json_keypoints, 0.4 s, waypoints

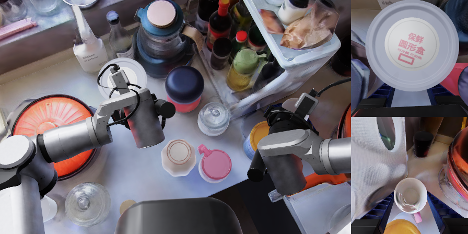R 385 -371 115, 62 -43 -66, -58 -82 0, 80. L 446 83 70, 42 18 -89, 41 -91 1, 67. Camera 132 -24 1060, 27 -2 -96, -6 -100 0
{"right": {"points": [311.2, -318.8, 193.9, 414.0, -330.1, 115.3, 356.6, -411.5, 115.0]}, "left": {"points": [395.7, 60.5, 177.0, 464.1, 43.2, 70.7, 428.6, 122.1, 70.2]}}

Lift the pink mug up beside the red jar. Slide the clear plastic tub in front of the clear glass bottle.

{"right": {"points": [311.2, -318.7, 193.8, 408.8, -337.3, 115.0, 361.5, -404.2, 114.9]}, "left": {"points": [433.3, 81.2, 176.9, 503.4, 68.8, 71.2, 463.1, 144.6, 70.4]}}
